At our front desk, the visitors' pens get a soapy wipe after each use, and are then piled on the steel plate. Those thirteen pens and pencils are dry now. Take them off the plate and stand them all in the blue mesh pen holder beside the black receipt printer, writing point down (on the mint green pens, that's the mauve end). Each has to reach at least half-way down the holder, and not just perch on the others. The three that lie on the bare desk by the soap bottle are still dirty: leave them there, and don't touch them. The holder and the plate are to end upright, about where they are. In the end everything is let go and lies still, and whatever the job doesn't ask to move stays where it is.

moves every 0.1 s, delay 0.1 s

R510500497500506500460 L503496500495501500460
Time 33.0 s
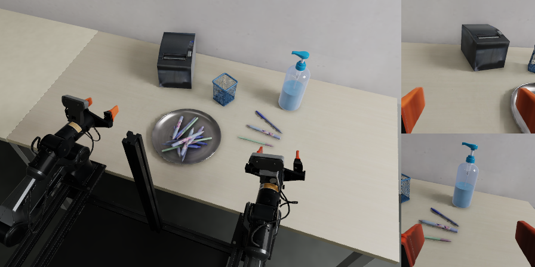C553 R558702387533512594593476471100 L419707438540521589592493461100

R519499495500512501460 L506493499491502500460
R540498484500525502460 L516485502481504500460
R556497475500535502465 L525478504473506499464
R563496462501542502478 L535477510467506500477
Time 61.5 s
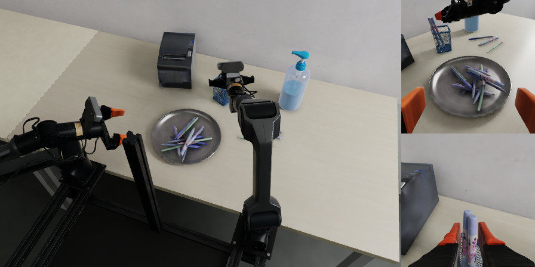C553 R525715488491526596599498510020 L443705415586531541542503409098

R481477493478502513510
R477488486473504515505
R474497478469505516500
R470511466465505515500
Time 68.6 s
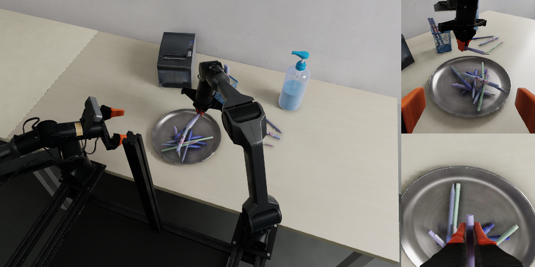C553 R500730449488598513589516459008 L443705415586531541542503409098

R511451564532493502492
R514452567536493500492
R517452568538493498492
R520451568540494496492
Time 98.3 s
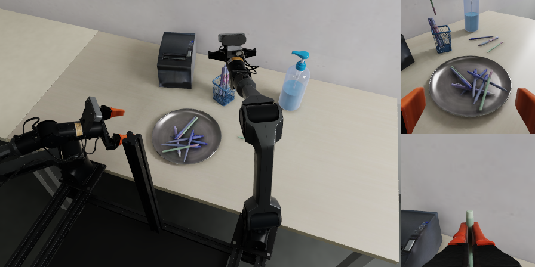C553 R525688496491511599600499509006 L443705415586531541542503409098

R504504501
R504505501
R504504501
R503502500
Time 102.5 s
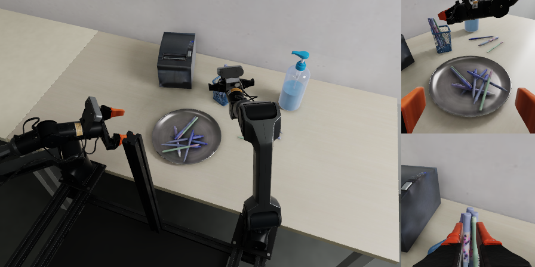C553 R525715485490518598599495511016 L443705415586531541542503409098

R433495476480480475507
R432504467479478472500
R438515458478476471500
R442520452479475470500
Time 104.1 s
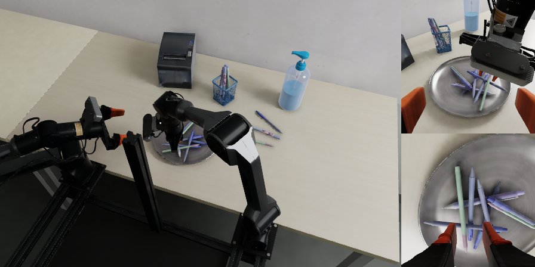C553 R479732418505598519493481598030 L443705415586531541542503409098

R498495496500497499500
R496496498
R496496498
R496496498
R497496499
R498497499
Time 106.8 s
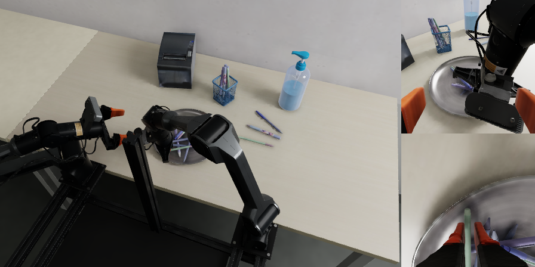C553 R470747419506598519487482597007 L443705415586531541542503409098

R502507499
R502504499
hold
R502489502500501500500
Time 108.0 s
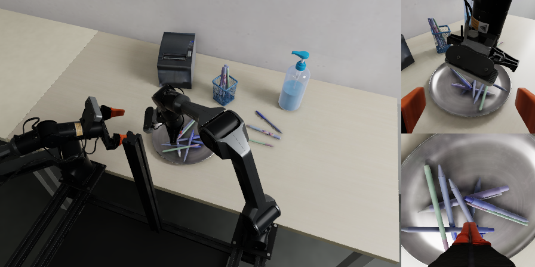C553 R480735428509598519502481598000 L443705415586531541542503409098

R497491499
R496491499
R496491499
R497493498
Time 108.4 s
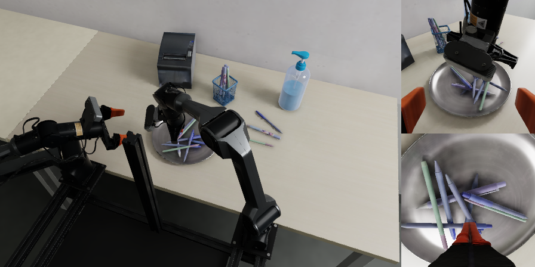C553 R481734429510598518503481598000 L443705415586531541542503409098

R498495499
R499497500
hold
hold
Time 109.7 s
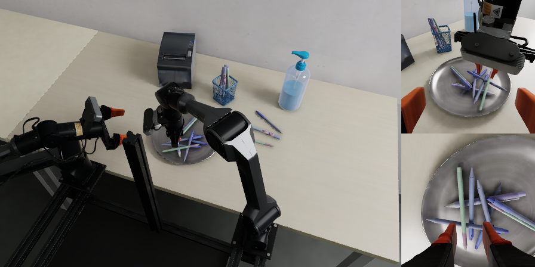C553 R479730420501599510494490599030 L443705415586531541542503409098

R501504497
R501504498
R501504499
R501504499
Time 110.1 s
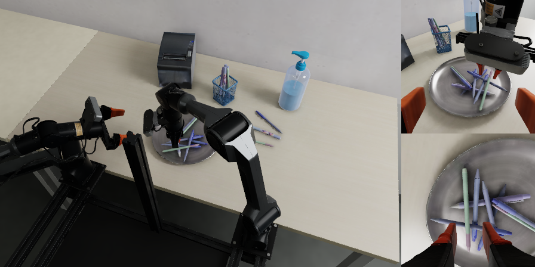C553 R479730419500600509493491599030 L443705415586531541542503409098

R500502500
hold
hold
hold
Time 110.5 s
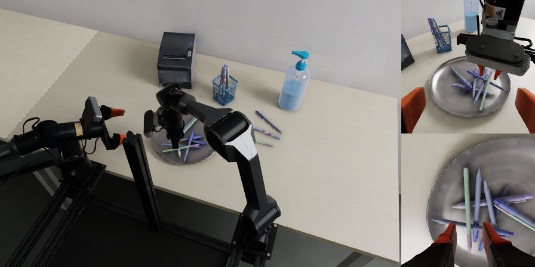C553 R479731419500600508493492599030 L443705415586531541542503409098

R495511500502500498484
R491522501504500496484
R485529500506500495492
R484532501507500493500
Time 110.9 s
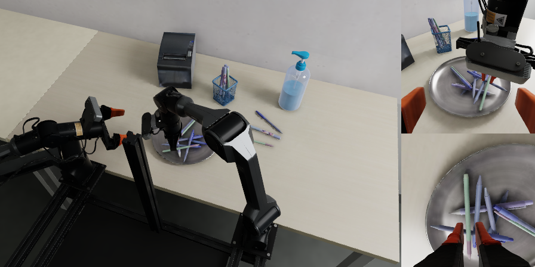C553 R476734418501599511492489599015 L443705415586531541542503409098

R487530501507500494500
R491528502506500495500
R496525503504501497500
R501523504
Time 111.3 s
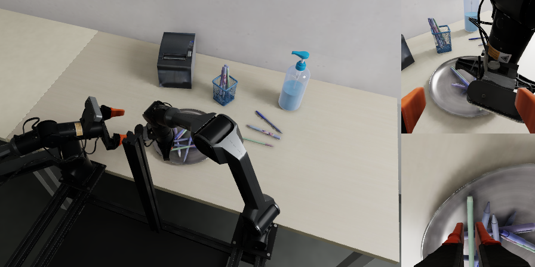C553 R471743417506598518489483598014 L443705415586531541542503409098

R503520504
R503518504
R503513503
R503508503
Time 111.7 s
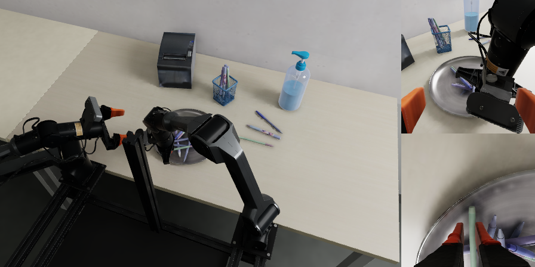C553 R471749418506598519489482598014 L443705415586531541542503409098

R503505503
R503504502
R503504502500501499486
R503503503500501499486
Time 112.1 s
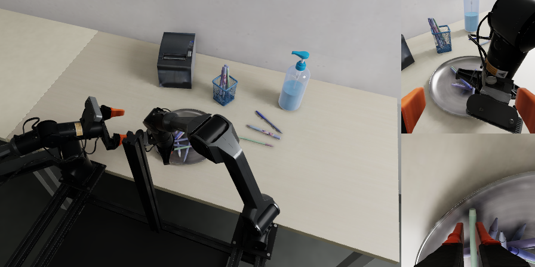C553 R471749418506598519489482598010 L443705415586531541542503409098

R503503502
R503503501
R503503501
R504492502
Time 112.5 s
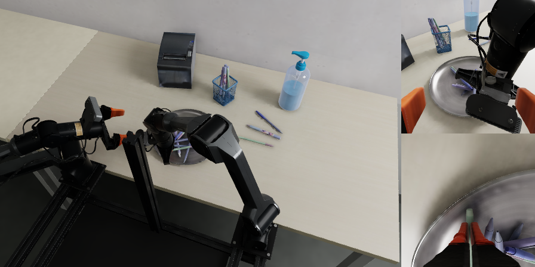C553 R471750418507598519489482598005 L443705415586531541542503409098

R504481503500502499496
R507469506501503499496
R508459509501504500496
R515454517501507501496
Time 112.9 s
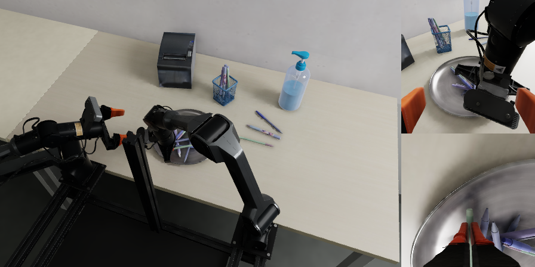C553 R473748419509598518491483598005 L443705415586531541542503409098

R522453522501509502496
R517466515500506502496
R508478506500502502496
R500486500
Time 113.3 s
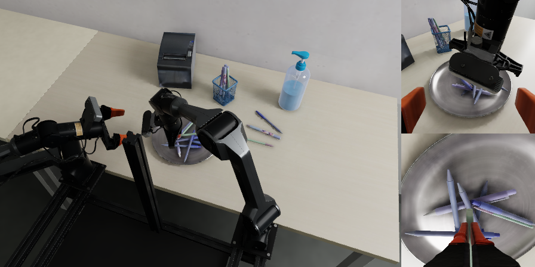C553 R479736426511598518501482598005 L443705415586531541542503409098

R497489498
R497489499
R497489499
R497491499
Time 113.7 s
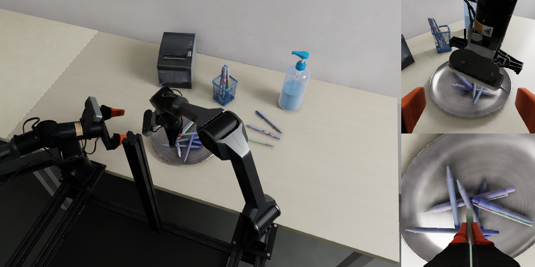C553 R480735426511598518501482598005 L443705415586531541542503409098

R498494500
R499497500
hold
hold
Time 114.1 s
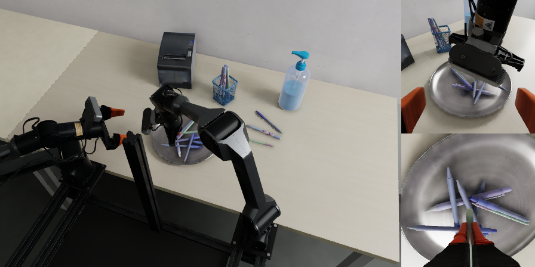C553 R479733426509598518500481598005 L443705415586531541542503409098

hold
R498498509503504504496
R497497518505507508496
R496489539511515516496
R495481557517521523496
R498470568521526527496
R501462571522527529496
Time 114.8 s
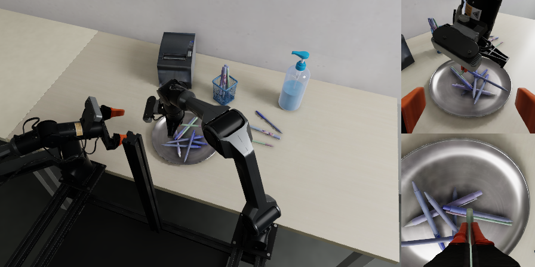C553 R478730437497596529519472594005 L443705415586531541542503409098

R507456569521526529496
R511453567521525529496
R517450564521524529496
R521449562521523529496
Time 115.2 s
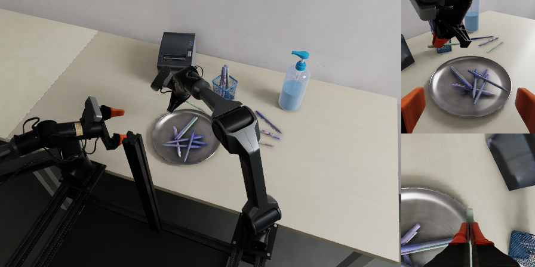C553 R481719457484585550550464579005 L443705415586531541542503409098

R526447558522522529496
R531446556522521529496
R537446552523521529496
R542447549524520530496
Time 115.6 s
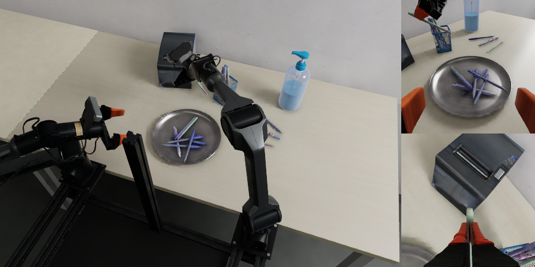C553 R490703478476562575581470551004 L443705415586531541542503409098

R549454544526519530496
R554461539527518531496
R555480527525516528496
R554494518523514526496
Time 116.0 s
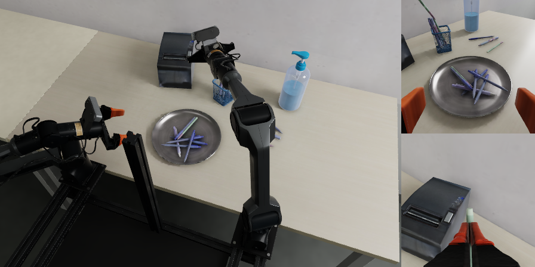C553 R506688493480531593596488524004 L443705415586531541542503409098

R541507509517510519496
R528513503512506512496
R514511501507503507496
R506507500504501504496
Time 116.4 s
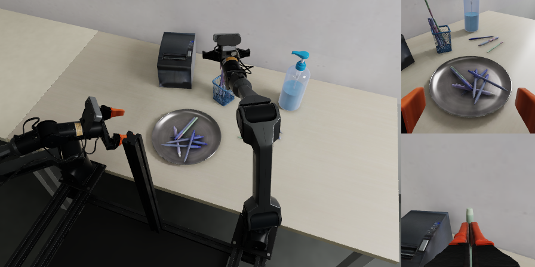C553 R520688496488511599599504512004 L443705415586531541542503409098

R502504500
R501504500
R502505501
R502506501
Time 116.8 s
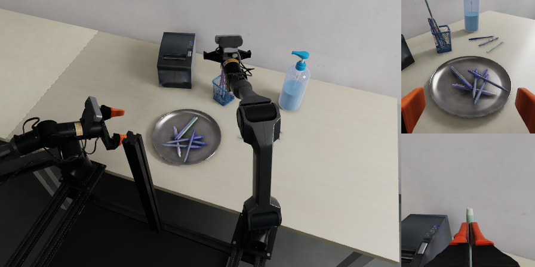C553 R520688496488508599599506512004 L443705415586531541542503409098

R501505501
R501504500
R500503500
hold
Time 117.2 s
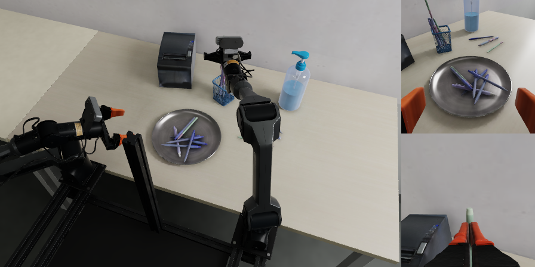C553 R521689496488508599599507511004 L443705415586531541542503409098

hold
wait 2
R500514498500500500509
R500528495501500501500
R499538494
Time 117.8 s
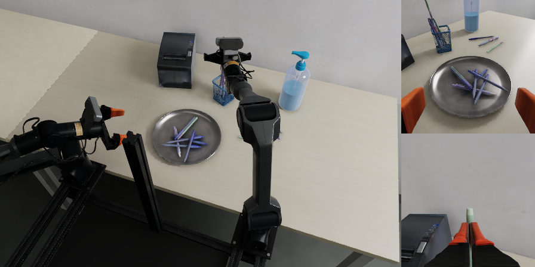C553 R521690496488507599599507511004 L443705415586531541542503409098

R498541494
R497536495
R496531495
R495527495501499501500
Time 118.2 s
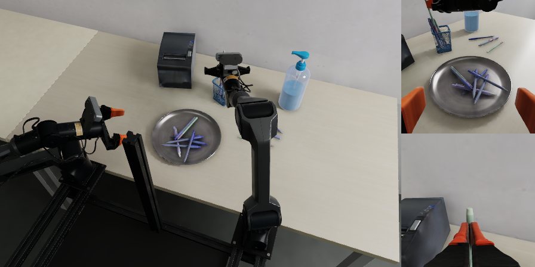C553 R521705494489507599599507511005 L443705415586531541542503409098

R495525495
R494522496
R494520496
R494518496501498500500
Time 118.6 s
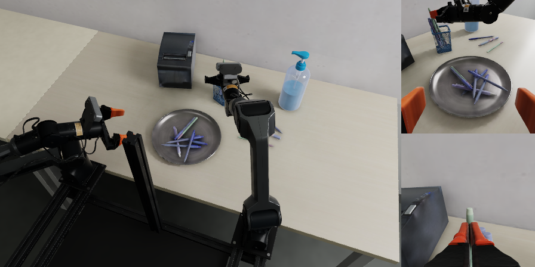C553 R522714492489507599599508511005 L443705415586531541542503409098

R493517496
R494511497
R494505498
R494501499
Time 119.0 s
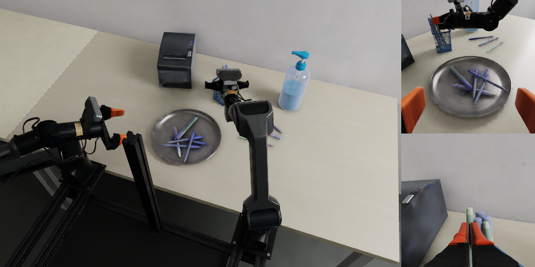C553 R522719491489506599599508511005 L443705415586531541542503409098

R494500499
R494500499
R494500499
R494500499
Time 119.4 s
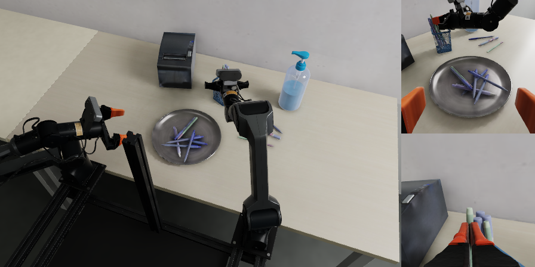C553 R522719491488506599599508511005 L443705415586531541542503409098

R495500499
R497500500
hold
hold
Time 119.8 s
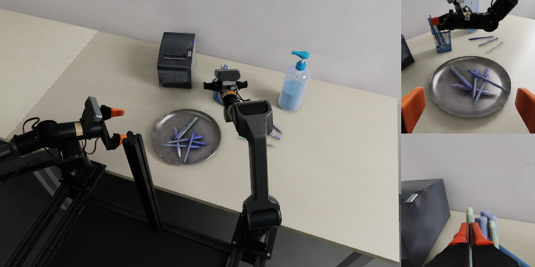C553 R520719491487506599599508512005 L443705415586531541542503409098

hold
R500500500500500500514
R500500500500500500509
hold
hold
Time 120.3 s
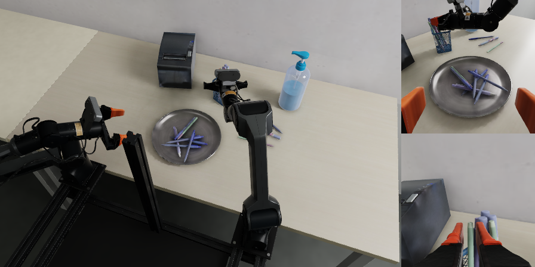C553 R520719491487506599599508512015 L443705415586531541542503409098

hold
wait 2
R501498496
R501496492
R501489484498500500500
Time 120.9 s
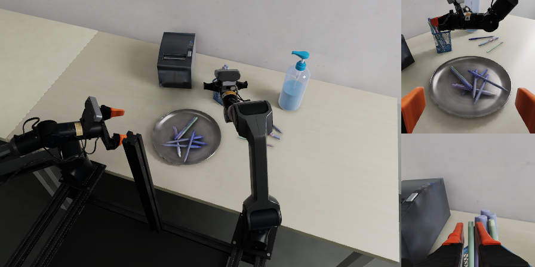C553 R520720491487507599599508512014 L443705415586531541542503409098

R500479478498500501500
R492472484493499502500
R486471492488498504500
R478480495480498505516
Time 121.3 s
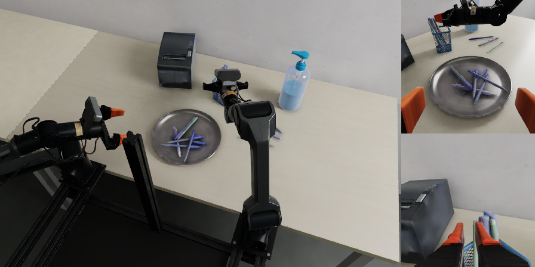C553 R519714485486511598599509513014 L443705415586531541542503409098

R473487495475498506516
R468499486470498507508
R467509478466499507500
R467521465462501506500
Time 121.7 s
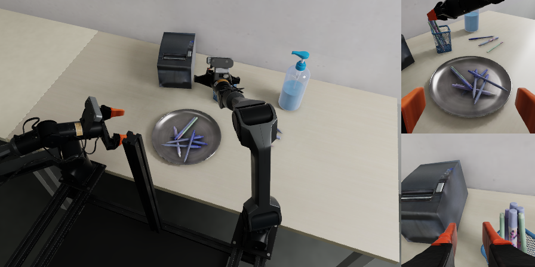C553 R511711483482533593598517513029 L443705415586531541542503409098

R467529455459502505500
R470533444458503502500
R473534437459503500500
R478530431459506498500
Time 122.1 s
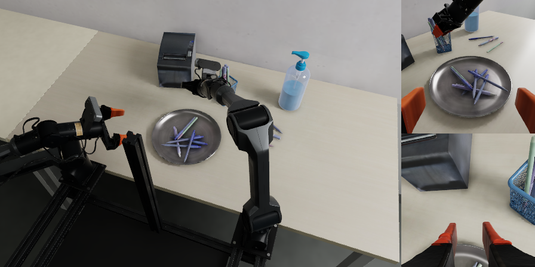C553 R498723467481573565597525501029 L443705415586531541542503409098

R482526427460507496500
R487517425462508493500
R492511424463507491500
R496504438471506491500
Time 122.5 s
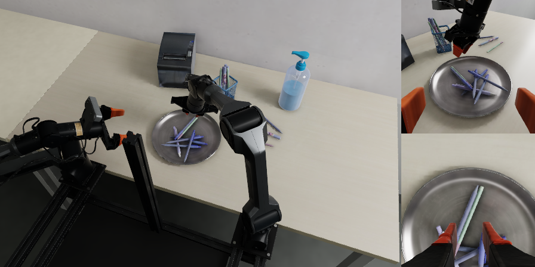C553 R492730444490595530598515485029 L443705415586531541542503409098

R499499453478505493500
R500497473487503496500
R501497486493502498500
R501498494497502500500
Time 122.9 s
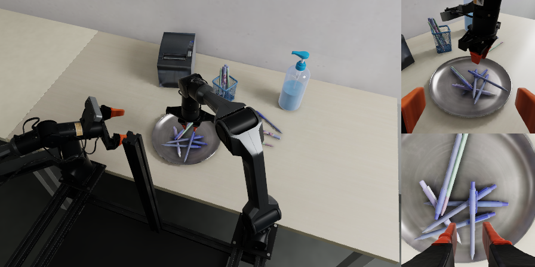C553 R491730430498600509598504479029 L443705415586531541542503409098

R500499496
R500499497
R500499497
R500499497
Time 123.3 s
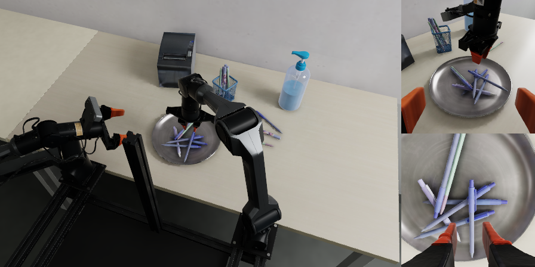C553 R491730429498600508598504478029 L443705415586531541542503409098

R500499498
hold
hold
hold
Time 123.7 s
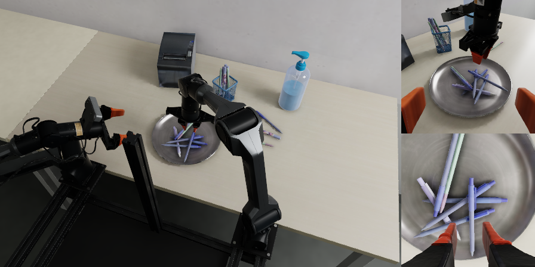C553 R491730429498600507597504478029 L443705415586531541542503409098

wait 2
R503510511498500499492
R506520521496500498492
R506520518497500498500
R508526514497500498500
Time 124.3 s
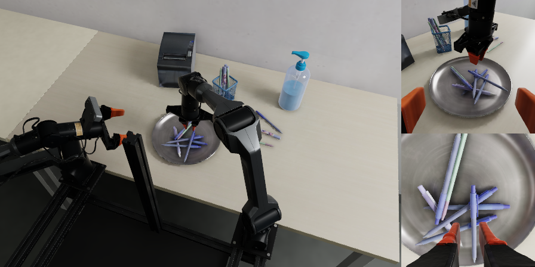C553 R491733432499600506597503476022 L443705415586531541542503409098

R507531513497500498500
R505532511
R503532509
R501526506
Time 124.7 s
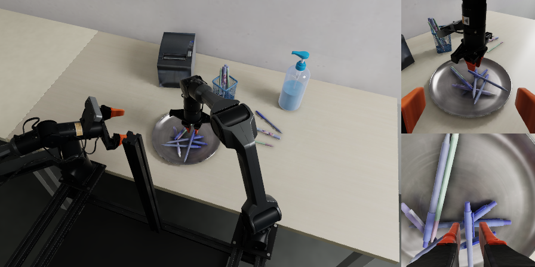C553 R493742435501600501597499475022 L443705415586531541542503409098

R502523504
R503517501
R503511501
R503507501
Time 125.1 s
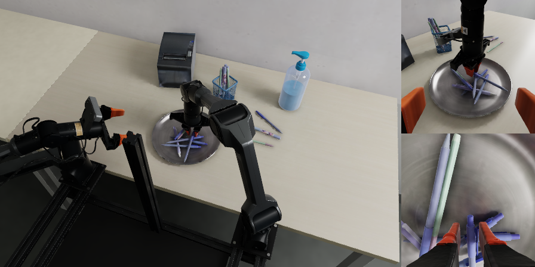C553 R493747436501600502597500475022 L443705415586531541542503409098

R503506501
R503506501500499499478
R503506501500499499478
R502505500500499500493
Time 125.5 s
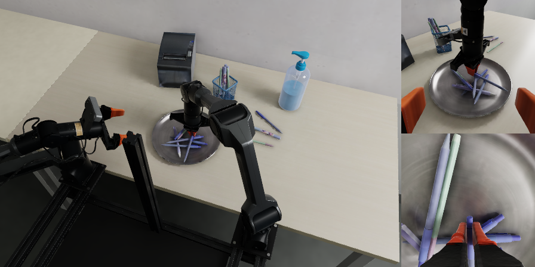C553 R493748436501600502597500475008 L443705415586531541542503409098

R502504500500499500493
R502504500500500500493
R502495500
R501485500
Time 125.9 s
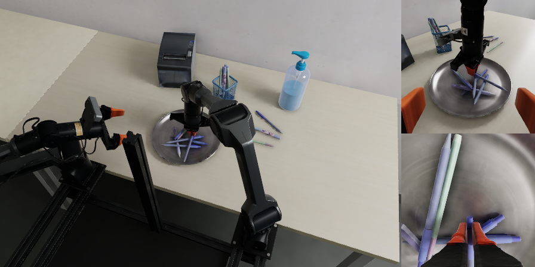C553 R493748436500600502597500476007 L443705415586531541542503409098

R501475500501500500493
R501465500503500501493
R499452500505500502493
R499446501507500503493
R499459501505500502493
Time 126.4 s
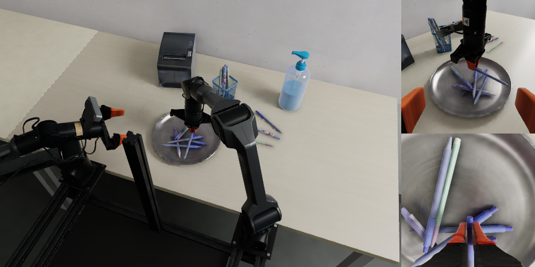C553 R493740436499600504597502476007 L443705415586531541542503409098

R500473501503500501493
R500484500
R500488500
R500487500
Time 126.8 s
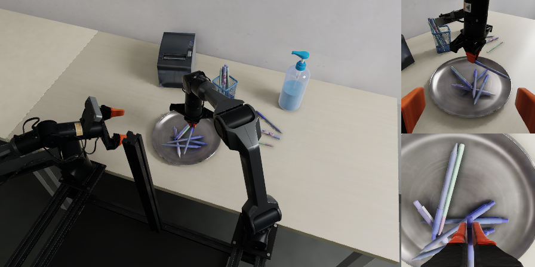C553 R493735436498600507597504476007 L443705415586531541542503409098

R499487500
R499489501
R499493501
R500497500
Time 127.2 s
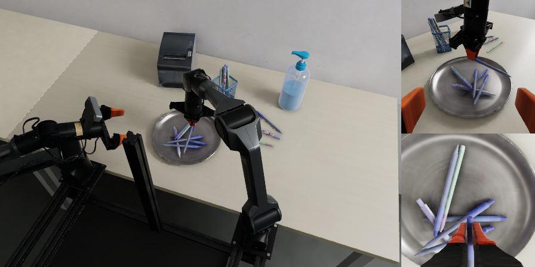C553 R493733436498600507597504476007 L443705415586531541542503409098

hold
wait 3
R500497509504499502493
R500494519508498503493
R503484539517496505493
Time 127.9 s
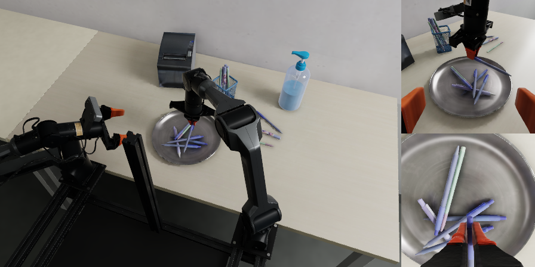C553 R493731437497600508597505477007 L443705415586531541542503409098

R505473558525494507493
R508461568530493507493
R511453570532493506493
R515447566532493504493
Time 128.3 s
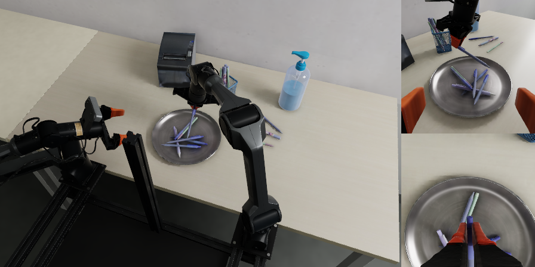C553 R495726451490596528597515483007 L443705415586531541542503409098

R518444563532494502493
R522441560533495500493
R524439557534495498493
R529437553536496496493
